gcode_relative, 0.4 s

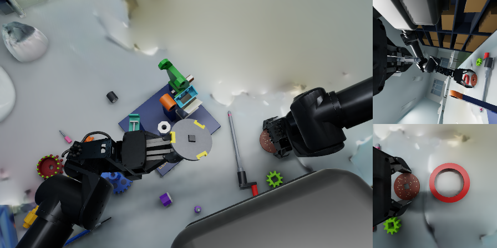R 239 -265 4, 1 0 -100, -100 4 0, 77. L 269 9 288, -27 -95 18, 93 -31 -19, 11. Camera 164 42 907, 23 -9 -97, -36 -93 0

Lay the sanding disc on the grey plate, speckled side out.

T1 G91 G1 X1.6 Y9.4 Z49.4 A0.4 B0.2 C2.7 S51.4
T2 G91 G1 X7.9 Y-10.4 Z-0.8 A-4.8 B-0.6 C3.9 S0.0
